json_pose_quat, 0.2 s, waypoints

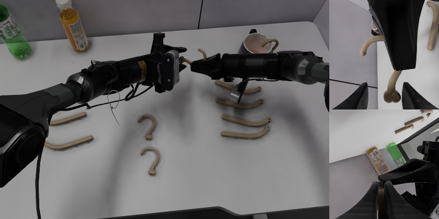R 456 -133 121, 33 87 -36, -72 48 50, 6. L 476 -93 134, 49 -78 -38, -57 4 -82, 36. Camera 6 -18 714, 49 -4 -87, -7 -100 0
{"right": {"position": [0.456, -0.133, 0.121], "rotation": [0.359, -0.261, 0.781, 0.439], "gripper": 0.006}, "left": {"position": [0.476, -0.093, 0.134], "rotation": [0.022, -0.415, 0.719, -0.557], "gripper": 0.036}}

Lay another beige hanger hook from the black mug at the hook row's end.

{"right": {"gripper": 0.000}, "left": {"position": [0.476, -0.094, 0.125], "rotation": [0.019, -0.422, 0.721, -0.550], "gripper": 0.038}}
